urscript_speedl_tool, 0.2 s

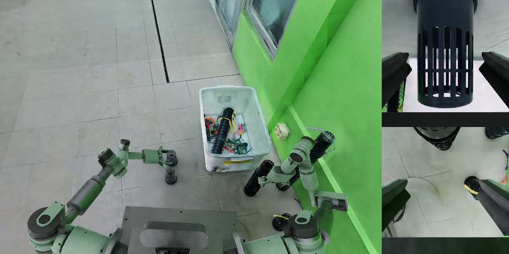R 436 1134 416, -1 100 0, 100 1 -4, 75. L -102 1413 711, 83 51 23, -27 0 96, 75. Camera 1482, 2 83 56, 100 -3 0

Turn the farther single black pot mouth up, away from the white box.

speedl(in_tool([0.000, 0.000, 0.000, 0.00, 0.00, 0.00]), a=5) # right
rq_move(0) # right
speedl(in_tool([-0.012, 0.000, 0.016, 0.00, 0.00, 0.00]), a=5) # left
rq_move(0) # left
